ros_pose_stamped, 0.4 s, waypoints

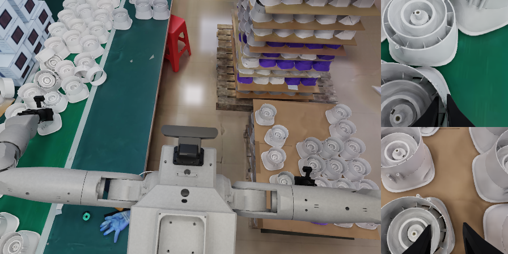R 250 -652 145, 64 -3 -76, -4 -100 0, 35. L 478 808 379, 63 8 -77, 14 -99 2, 9. Camera -187 -15 1496, 49 2 -87, 5 -100 1
right_pose: {position: {x: 0.2501, y: -0.6522, z: 0.1446}, orientation: {x: 0.939, y: -0.020, z: 0.344, w: 0.009}}
right_gripper: {position: 0.0347}
left_pose: {position: {x: 0.4780, y: 0.8075, z: 0.3786}, orientation: {x: -0.939, y: -0.068, z: -0.337, w: 0.016}}
left_gripper: {position: 0.0089}

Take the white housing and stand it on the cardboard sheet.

right_pose: {position: {x: 0.2514, y: -0.6499, z: 0.1604}, orientation: {x: 0.939, y: -0.021, z: 0.343, w: 0.005}}
right_gripper: {position: 0.0359}
left_pose: {position: {x: 0.4811, y: 0.8035, z: 0.4253}, orientation: {x: -0.936, y: -0.064, z: -0.347, w: 0.019}}
left_gripper: {position: 0.0000}
